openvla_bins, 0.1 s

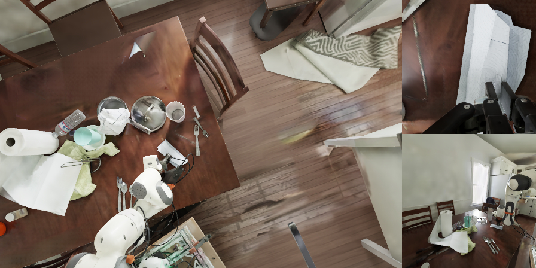R -164 126 1375, 25 -30 92, -49 79 38, 9. Camera 1429, 0 -5 -100

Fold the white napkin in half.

127 130 131 128 128 128 0
